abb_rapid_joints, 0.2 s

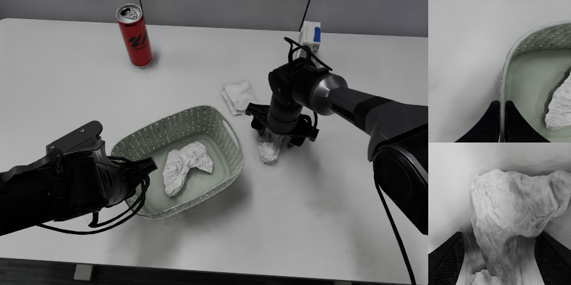R joints 28 126 -85 -7 51 53, 384 -121 13, 8 -4 -100, -37 -93 1, 57. L joints -51 78 -41 26 48 -96, 212 158 123, 34 5 -94, 51 -85 14, 3. Camera 24 -12 678, 45 3 -89, 8 -100 0
T_ROB_R: MoveAbsJ [27.7,125.7,-85.4,-7.0,51.3,53.1], vmax, fine, tool0;
T_ROB_R: g_MoveTo 56.5;
T_ROB_L: MoveAbsJ [-50.9,78.3,-41.1,26.3,48.0,-96.0], vmax, fine, tool0;
T_ROB_L: g_MoveTo 3.3;

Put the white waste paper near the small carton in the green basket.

T_ROB_R: MoveAbsJ [27.8,126.6,-85.4,-6.9,51.4,53.6], vmax, fine, tool0;
T_ROB_R: g_MoveTo 14.1;
T_ROB_L: g_MoveTo 0.0;
